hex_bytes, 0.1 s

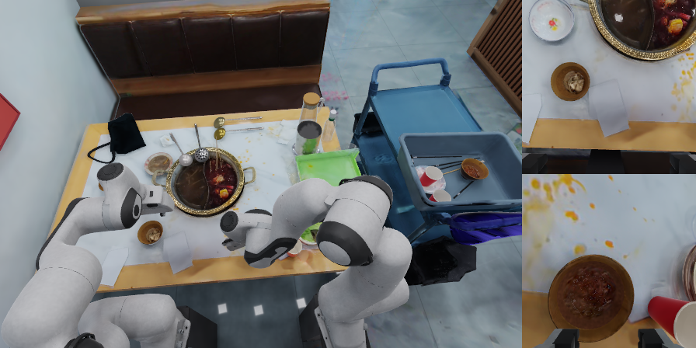R -45 1103 392, 27 96 11, 92 -29 26, 38. L -414 902 418, 2 100 0, 99 -2 11, 78. Camera 1258, -2 84 54, 100 2 0

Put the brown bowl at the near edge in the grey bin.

7F17637FF8077FA80E823800800800800800800000
